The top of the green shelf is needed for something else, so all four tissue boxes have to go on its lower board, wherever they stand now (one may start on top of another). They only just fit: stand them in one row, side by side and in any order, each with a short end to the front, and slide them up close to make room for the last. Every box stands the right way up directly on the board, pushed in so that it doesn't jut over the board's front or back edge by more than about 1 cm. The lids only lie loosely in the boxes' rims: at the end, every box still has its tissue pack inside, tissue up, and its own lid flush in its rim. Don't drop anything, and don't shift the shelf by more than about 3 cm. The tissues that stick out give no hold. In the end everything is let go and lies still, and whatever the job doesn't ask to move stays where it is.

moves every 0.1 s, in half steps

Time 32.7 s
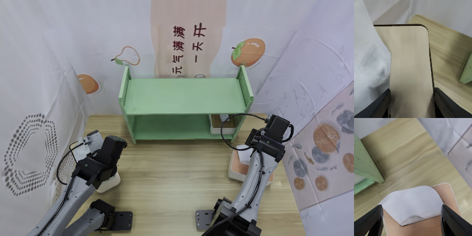C555 R590682345532580551585500447063 L429688339457564563582499557043

L504496499498502510490
L522508495486510509490
L575518499483530511490
L618530503483544511490
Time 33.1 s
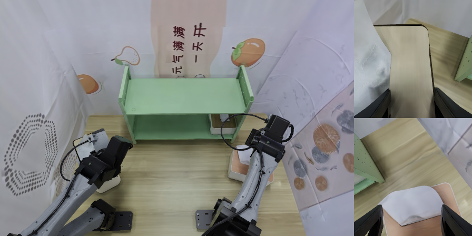C555 R590682345532580551585500447063 L436687340460562568588505548043

L647540504484550509490
L650542502486544502490
L652530510495536491490
L659522518505532481490
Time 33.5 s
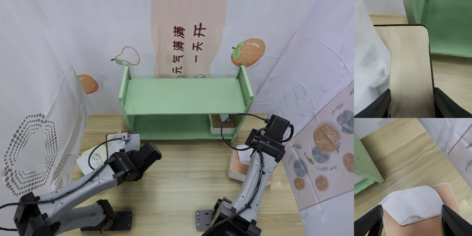C555 R590682345532580551585500447063 L462693342477565573597512520043

L664522521514530467490
L668526523521530459490
L606538511510522478490
L539554496500516503490
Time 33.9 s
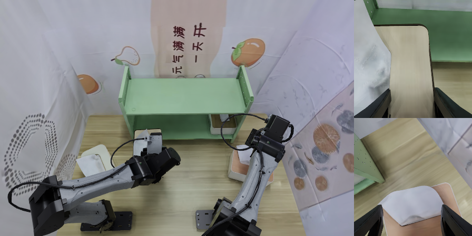C555 R590682345532580551585500447063 L484695345498559580600496505043

L495550491492508515490
L484542490492504515490
L488534492492502512490
L488532492492502509490
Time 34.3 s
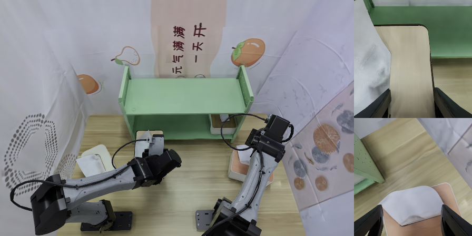C555 R590682345532580551585500447063 L485697345498560580600499503043

L488530492492502509490
L488530492494502508490
L488526492494502508490
L492520494494500505490
